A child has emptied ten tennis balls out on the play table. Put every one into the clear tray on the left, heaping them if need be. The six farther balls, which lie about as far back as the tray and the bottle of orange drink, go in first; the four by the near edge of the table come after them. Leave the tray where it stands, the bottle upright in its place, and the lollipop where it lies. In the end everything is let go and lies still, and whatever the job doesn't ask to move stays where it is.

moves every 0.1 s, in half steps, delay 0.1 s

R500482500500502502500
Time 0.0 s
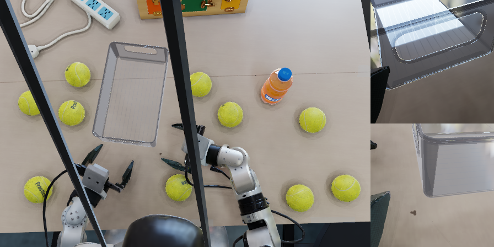C575 R485725300409530529529495596083e542709242 L457723291539528588590509457083e438706206

R500462500500504502500
R508436503502508504500
R519424508503512506500
R544434514500520504500
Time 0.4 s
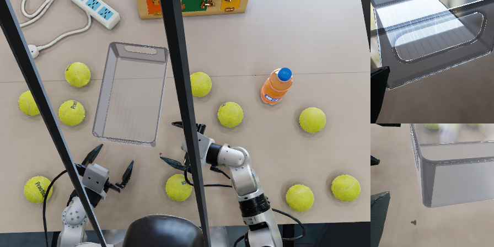C575 R486716301410529533533495594083e544708242 L457723291539528588590509457083e438706206

R564450517498524500500
R570462519496526500500
R574472518496526498500
R578482518496526498500
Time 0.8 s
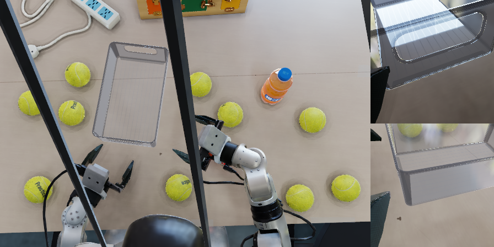C575 R499709304417530546548497588083e549707240 L457723291539528588590509457083e438706206

R582486520496526496500
R584490519496526496500
R586492517495528494500
R586494515493528495500
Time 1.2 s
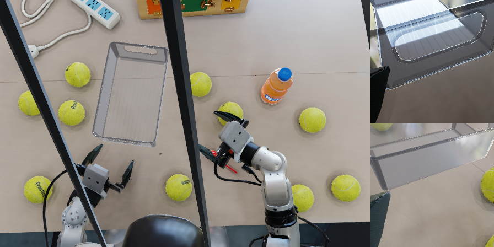C575 R513709307426534558561498580083e553705237 L457723291539528588590509457083e438705206

R586492515493528495500 L498488496
R590494515493528495500 L497476494500502498500
R590496515493528495500 L497468492502504496500
R592498512493528495500 L486454499502504496500
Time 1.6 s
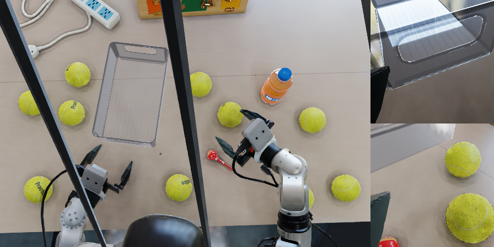C575 R528708310437539567572498569083e557703236 L456720290540527588590508457083e436704206

R594498512493528495500 L472444505502504496500
R592498511493528495500 L465438508
R591498509491528495500 L454450521498500498500
R593500508491528495500 L443460536496498498500
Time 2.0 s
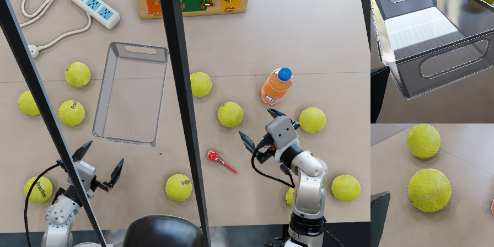C575 R543708311449544574582498557083e560700235 L450711292542527587589507455083e431702209

R595500506491528495500 L438470543494494499500
R595500508491528493500 L430484544490490499500
R597498508491530493500 L428488546488488501500
R595498508491530493500 L429492548488488503500
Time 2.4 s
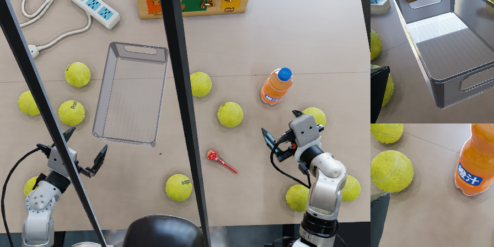C575 R557709312462550578590499544083e562697235 L439708300538532587591506458083e424701217

R593504508491528493500 L433502547488486503500
R585506507493526493500 L440510544488486501500
R575506506493522493500 L450512537488488501500
R563502505495520494500 L459514530490490503500
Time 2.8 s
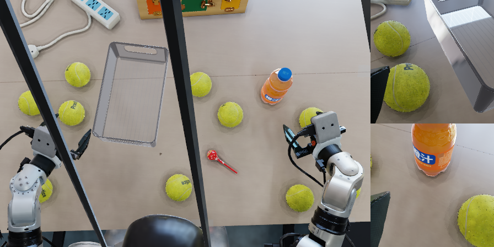C575 R569711314473555579595499533083e564694237 L431709308532538586593505463083e421699224

R553500505497516494500 L466508524492492503500
R541506504497512494500 L472508519494494503500
R535506504497510494500 L476506517496496502500
R529504505499508494500 L480506516498496502500
